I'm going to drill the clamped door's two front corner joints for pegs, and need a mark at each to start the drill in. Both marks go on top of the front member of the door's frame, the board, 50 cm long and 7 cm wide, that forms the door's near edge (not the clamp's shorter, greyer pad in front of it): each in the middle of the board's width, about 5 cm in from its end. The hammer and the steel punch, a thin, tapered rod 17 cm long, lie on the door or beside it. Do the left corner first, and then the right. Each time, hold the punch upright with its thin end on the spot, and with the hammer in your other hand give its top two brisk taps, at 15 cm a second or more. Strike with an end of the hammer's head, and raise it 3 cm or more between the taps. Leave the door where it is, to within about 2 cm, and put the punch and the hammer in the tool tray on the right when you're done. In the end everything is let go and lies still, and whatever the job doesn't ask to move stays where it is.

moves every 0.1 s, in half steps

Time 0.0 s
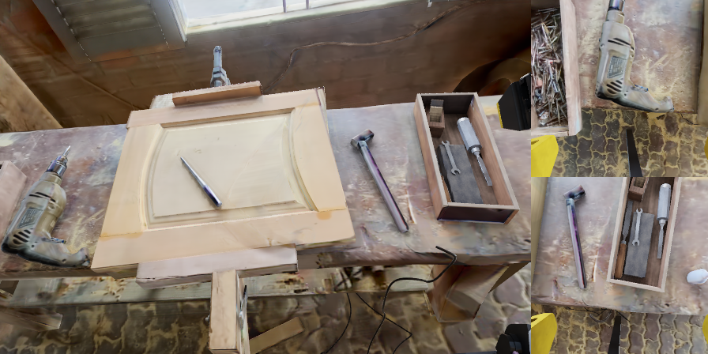C553 R589590337497587550600499507095 L353592323499589546600497508094

R496508506500500500461 L514502507500512502460
R489516511500498500461 L529506514500522504460
R483526517500498500479 L547510522500536508460
R479530523 L557514529499546510477
R479530527502498500500 L560518533499552510487
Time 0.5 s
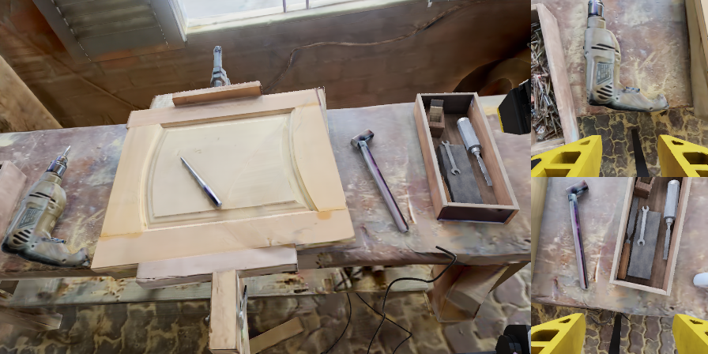C553 R586595339495588548599500510057 L360593326504589545600501491035

R478528529 L560518535499554512500
R478528529504500500500 L562516535501556512500
R478530531 L566516534501556510500
R478532531504500500500 L566514534503556510500
R478532533 L568512534505556510500
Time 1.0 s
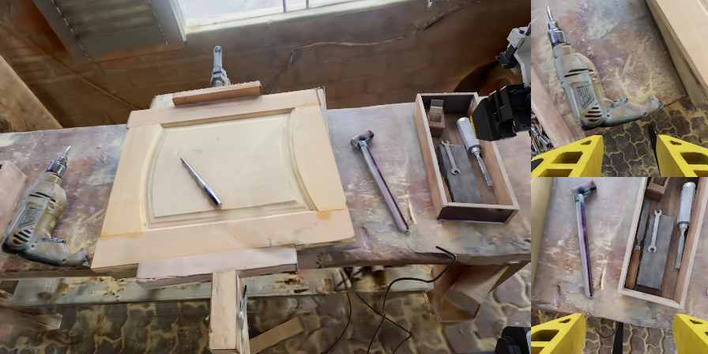C553 R581602344494587548599500513057 L372597332512590541590507458034

R478534533 L568510534505558510500
R478536535504500502500 L568508534505558510500
R478536533 L570508534508558508500
R476536533 L572504536510558509500
R474534535504500500500 L572502534510558509500
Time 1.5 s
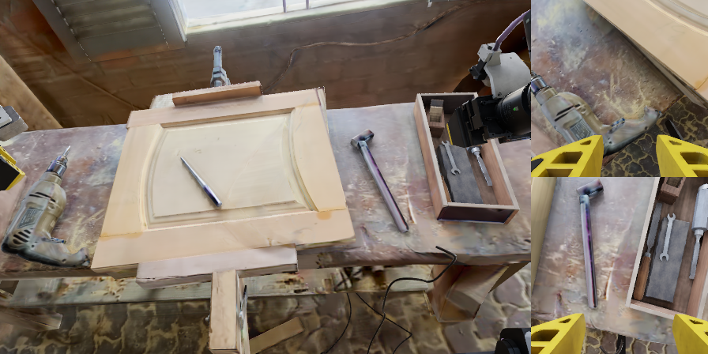C553 R577609348492587548599501515057 L385602337519592535569513429034

R474536535 L572502536510558509500
R476536535504500500500 L572504534510558507500
R476536533 L574506532510558507500
R476536533 L575508530510558507500
R474536533506500500500 L577508530512558507500
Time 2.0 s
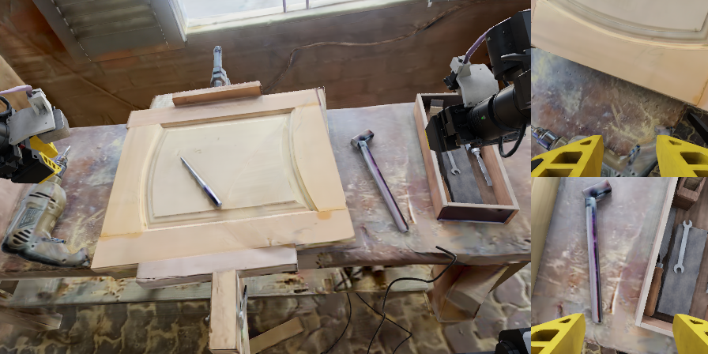C553 R571617353491587549598500518057 L398606343525592530540519410034

R474538533 L577508528512558507500
R476538533 L577510528512558507500
R474538533506500500500 L577510528512558507500
R474538533 L577512526510558507500
R474538533 L577514524510560507500
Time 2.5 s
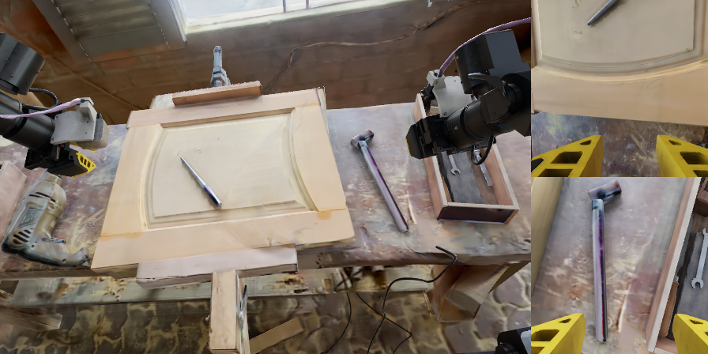C553 R566625358490586550598500520057 L412609349528592526505526403034

R474538533506502500500 L577516522510560507500
R474540533 L575520518510560507500
R474540531506500500500 L575520516510560507500
R472538533 L575522514510558507500
R472538533506500500500 L575524512510558507500
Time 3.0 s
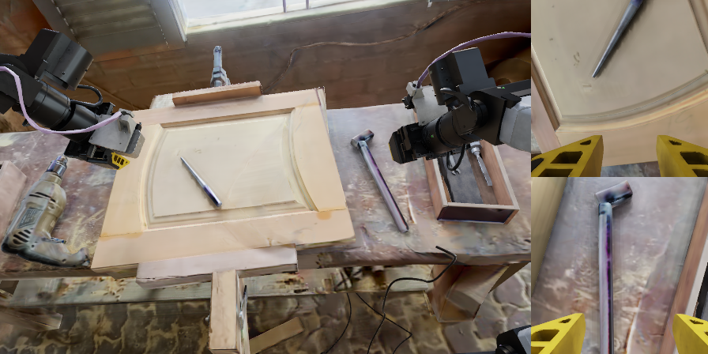C553 R561633363489585551598500522057 L426614354531592523471532410034

R472540531506500500500 L574526510508558506500
R472540531506500500500 L574528508508560506500
R483528523 L550520501504544504500
R483524523 L544520496504540504500
R485522519506502502500 L540518494504538504500
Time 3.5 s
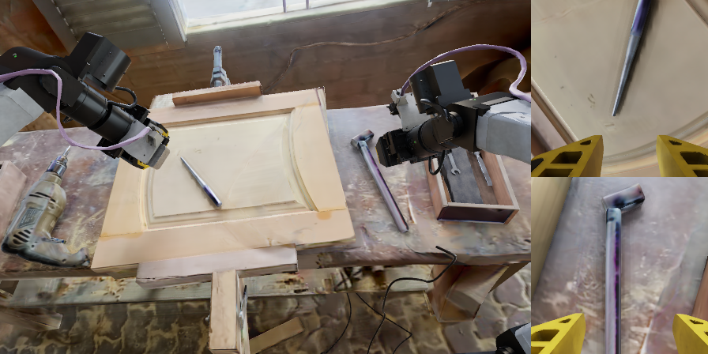C553 R557639367488584552597499523057 L437618357533592520445536425034

R483526519 L544516498504536502500
R487524511 L536518494500528502500
R487520511 L528520491498524502500
R489516511 L524518491498522500500
R489518509 L526514493500522500500
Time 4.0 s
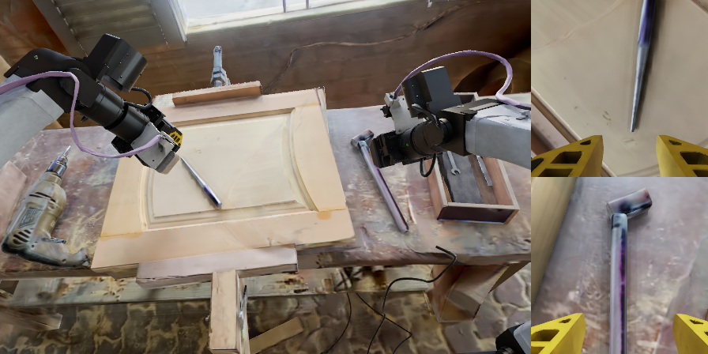C553 R555642369487583554597500524057 L442621359534592519434538435034

R490520507 L528514493498520500500
R492518508502502498500 L528514493498520500500
R492518508 L524516491498518500500
R492518508 L523518487496518500500
R494516506 L519514489496514500500
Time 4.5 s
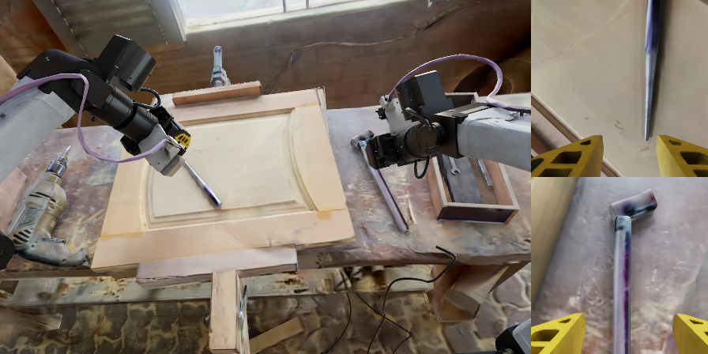C553 R553645370487583554597499524057 L446622360535592519428539443034

R496512504 L517514489494510500500
R498510502 L511512489494508500500
R500510500 L509510486492506500500
R500510500 L507508488492506500500
R500510500 L507508488492504498500
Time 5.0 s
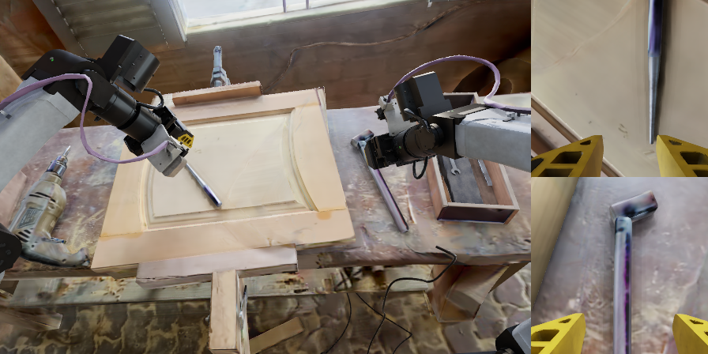C553 R553645371487583555597499524057 L447622360536592518426539445034

R498508500 L507510488494504500500
R498506498 L503510488494502500500
L500508492
L500504494
L498498500
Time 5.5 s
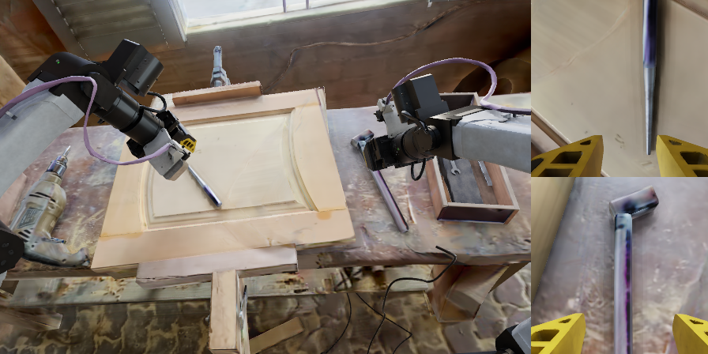C553 R553646370488583554597499523057 L448624358536592514426538445034

L498496500
L498496500
L498496502
L500492502
L500490504
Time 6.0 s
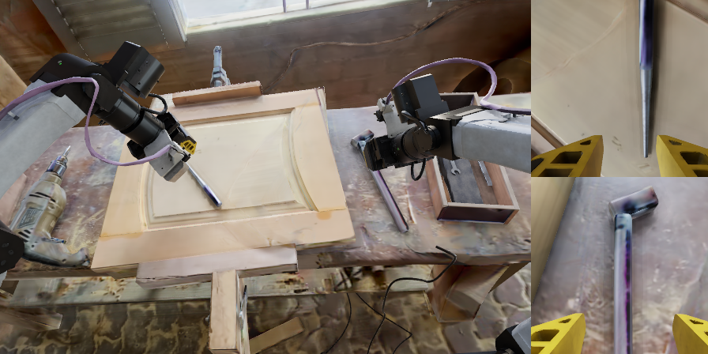C553 R553646370488583554597499523057 L448625358536592514425537445034

L500490504
L500490504
L500490504
L500490502
L502490502
L502490502
L500492502
L500492502
L498494500
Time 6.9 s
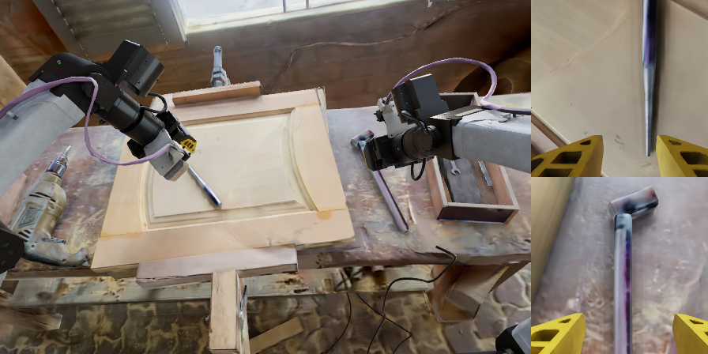C553 R553646370488583554597499523057 L448624358536592514426538445034

L500496500
R500506506496500500500 L503502490500498504500
R497514510492500500500 L507508478497496510500
R495526516486500497500 L510516470497494514500
R493532522484500497500 L510522462495492518500
R491534524482500497500 L510538462493492522500
R491536522480500497500 L510550468493490526500
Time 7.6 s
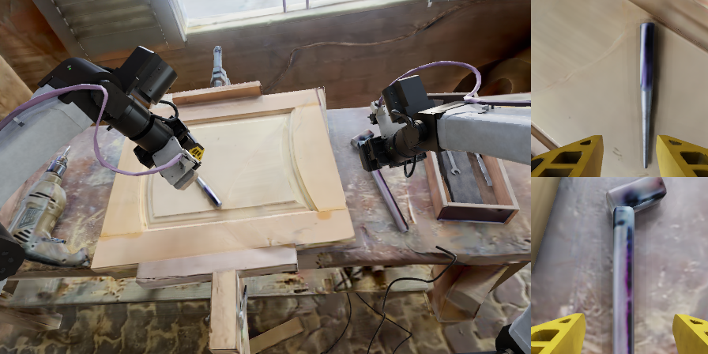C553 R552653374490587548597498523057 L452625353531594515425534444034

R491540520480500497500 L509564472491490528500
R493544518482502499500 L509578474490490530500
R493544512486502499500 L509592486491492528500
R495540510490502499500 L502598494489492523500
R495530510492500502500 L498594500491494522500
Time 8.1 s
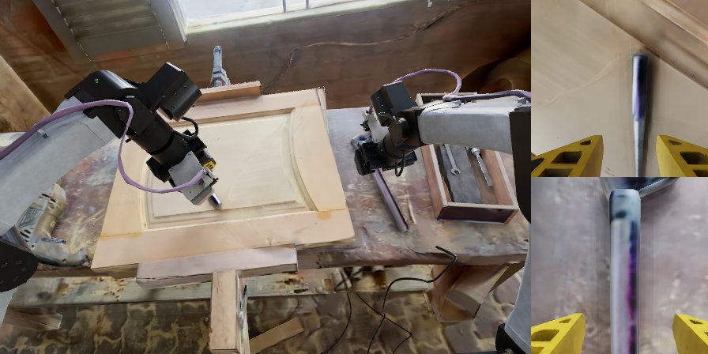C553 R551662376493592539597498522057 L456630349522596515424526441034

R495514512 L494580502491496518500
R493508514 L496574504493496514500
R493508514 L496574502493498512500
R493512514 L496574500493498512500
R495514514 L498562502495498510500
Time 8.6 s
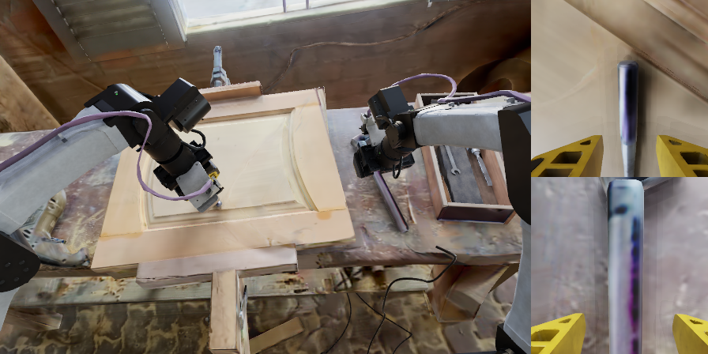C553 R551665376493592538597498522057 L455638349518598513424522439034

R495514514 L502550504498498508500
R495514514 L502548502498500508500
R495512512 L498550498496500508500
R495508510 L496550496493500510500
R496504508 L494546496493500510500
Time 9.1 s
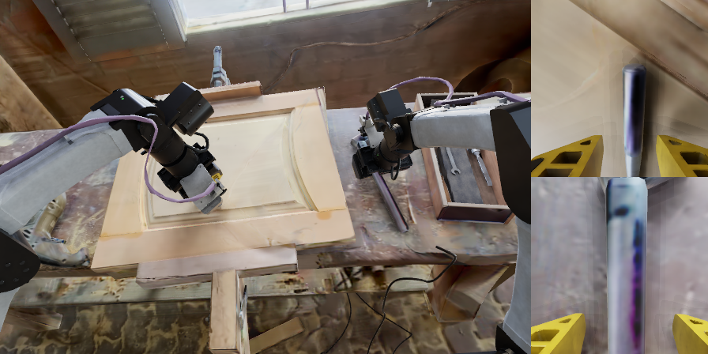C553 R551667377493592538597498522057 L456640350519597514424523439034

R496502506 L496538496496500508500
R496502506 L494538496496500508500
R496502506 L494538496495500510500
R496500504 L494536496493500510500
R498498502 L494530496496500508500
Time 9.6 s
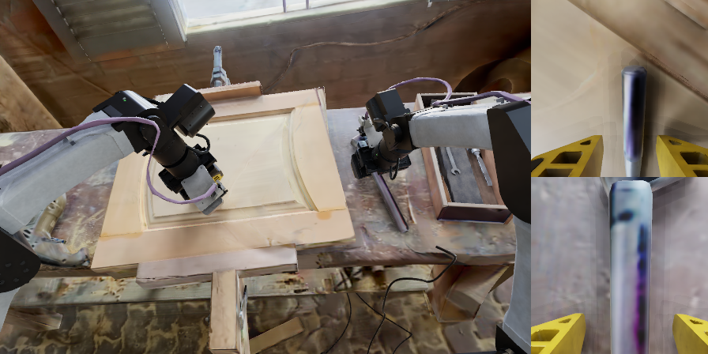C553 R550668378492592538597499523057 L456642350518597514424522440034

L496528496496500508500
L496520498496500506500
L496520496496500504500
L496518498
L496518498
L496518496496500504500
L494518496496500504500
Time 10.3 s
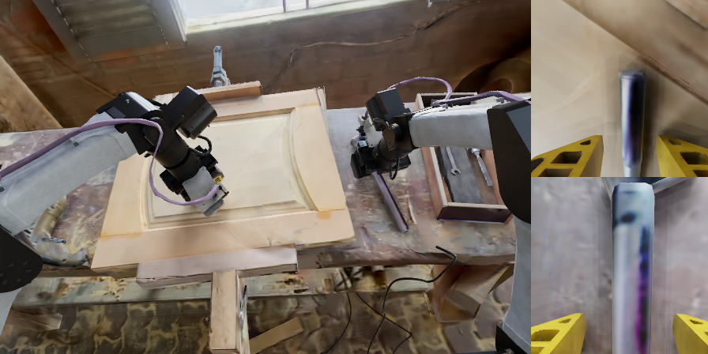C553 R550668378492592538597499523057 L456642350517598514423522440034

R500500500500500498460 L496518498496500504466
R500498500500500498460 L496518498496500504466
R502500500500500498463 L496514498496500502487
R502500500500502500479 L498512498498500502489
R502500500500502500479 L498512498498500502489
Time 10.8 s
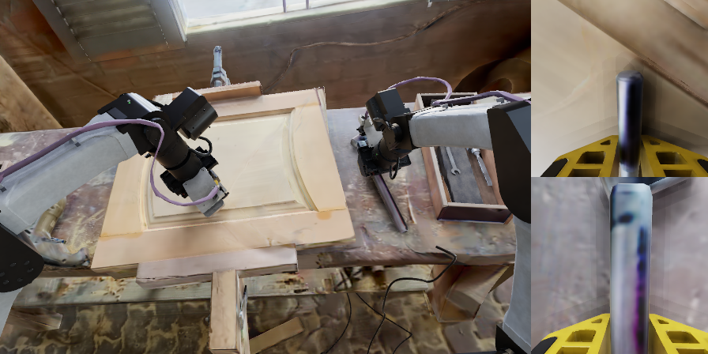C553 R550667378492592538597499523022 L456643350516598513423521440012

R500500500500500500479 L498512498498500502489
L498512498
L496512498
L496512498
L496512498
R502480496 L494492494
R502460492 L490474491500500500490
R505434486 L489446487502500496490
R505408480 L483418483506500494490
R505384480 L479394479508498492490
R500362492512502505490 L477368477511498489490
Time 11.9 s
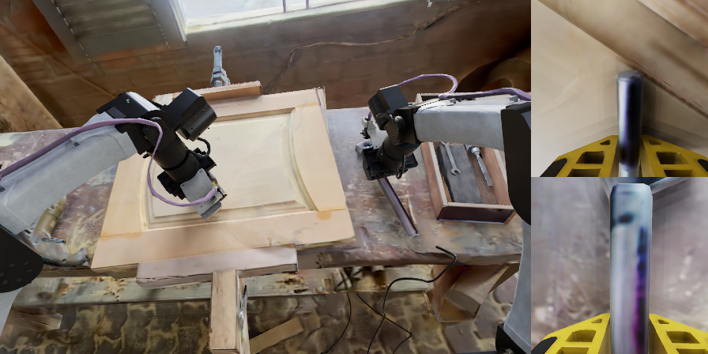C553 R552664370495596528597499523022 L454642348514598511423517439012

R493346510519508513490 L483352481515494481490
R487336519525514519490 L489344487519488475490
R477338517525520525490 L489352487518482469490
R468348508522522531490 L491368485516476467490
R456358502520520533490 L491388482512474465490
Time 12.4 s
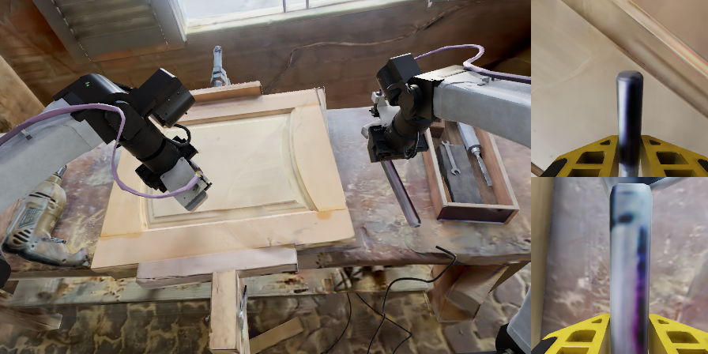C553 R551645368490595529599506512022 L451629344518597514429523433012

R448364497520516535490 L497400488510472462490
R432370494522510535490 L500402494512472459490
R422370496524504535490 L500400498512470457490
R414372496526500537490 L498398498514470455490
R412374497528498538490 L498394500514470455490
